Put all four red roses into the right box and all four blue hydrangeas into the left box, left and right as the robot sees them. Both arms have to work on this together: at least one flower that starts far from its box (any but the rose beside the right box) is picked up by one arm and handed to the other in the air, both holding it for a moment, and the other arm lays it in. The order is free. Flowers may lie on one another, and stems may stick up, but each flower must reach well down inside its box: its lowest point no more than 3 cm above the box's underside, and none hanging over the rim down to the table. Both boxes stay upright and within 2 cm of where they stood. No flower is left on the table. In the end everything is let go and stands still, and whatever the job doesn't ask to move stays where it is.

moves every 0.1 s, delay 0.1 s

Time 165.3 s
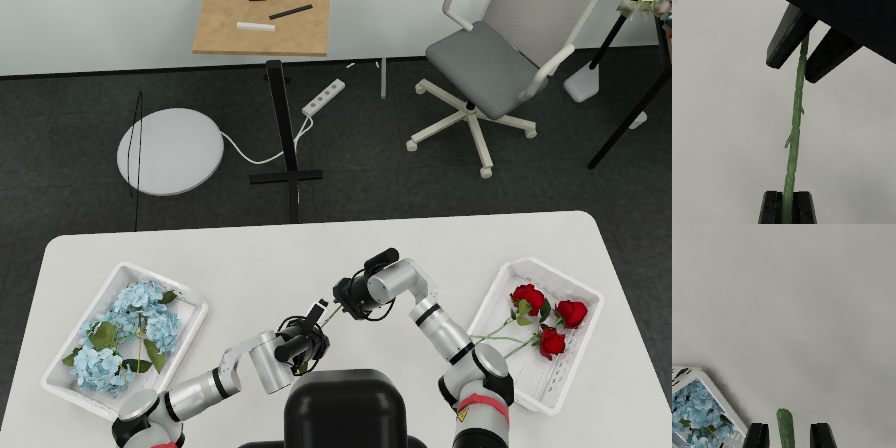C563 R502812347451587505566541437005e568751290 L487809328537582544581494442004e408758269

R500501500
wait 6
L500499500500500500533
L500499500500500500533
L499500500500500500523
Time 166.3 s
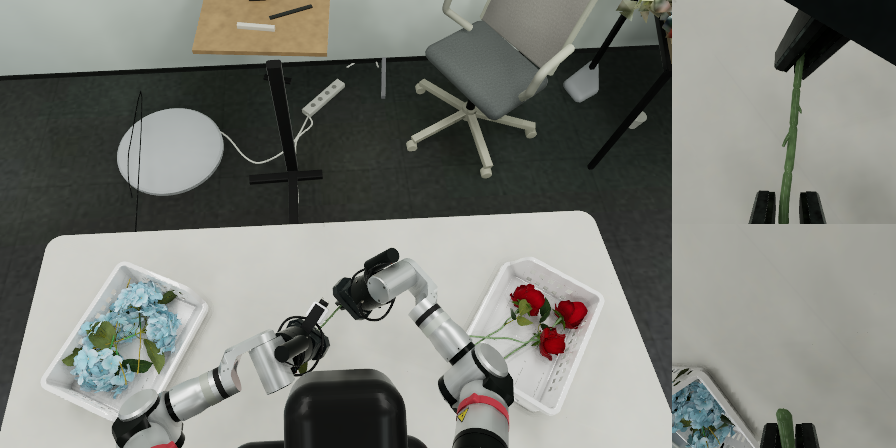C563 R502812347451587505566541437005e568751290 L487808327537582543581494442031e408758269

L499500500500500501505
hold
hold
hold
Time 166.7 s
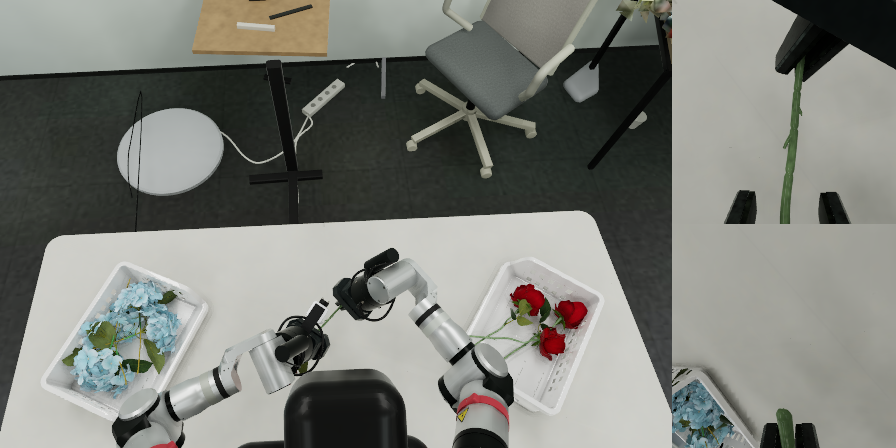C563 R502812347451587505566541437005e568751290 L487808327537582543581494442035e407758269

L497496497
L495491495
L493489495
L492490495
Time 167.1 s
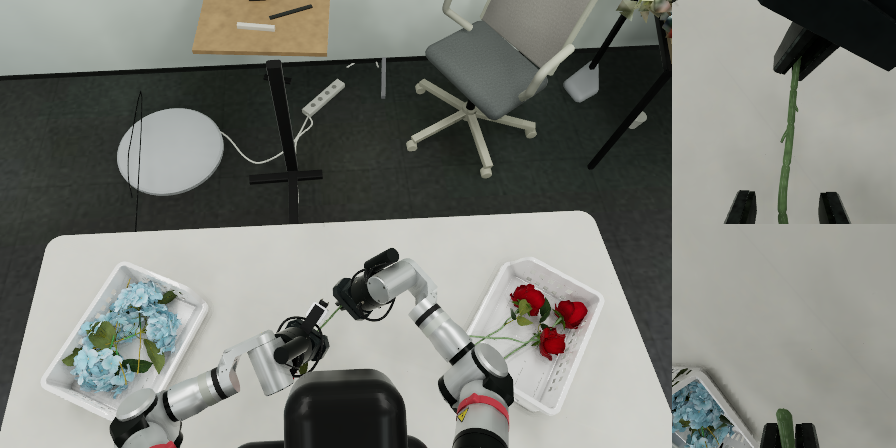C563 R502812347451587505566540437005e568751290 L486806326537582544581494442035e406757269

L493490494
L493490494
L493490494
L492491495
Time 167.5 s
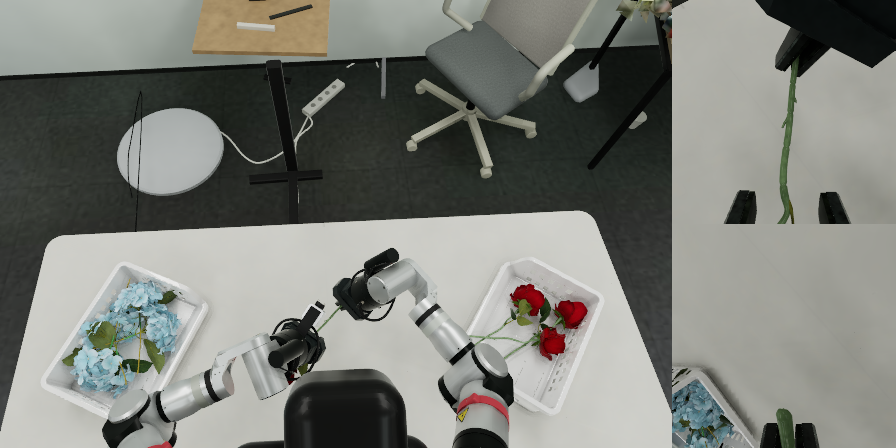C563 R502812347451587505566540437005e568751290 L484801324537582544581494442035e404756268

L495495497
L497499499
hold
L498501500
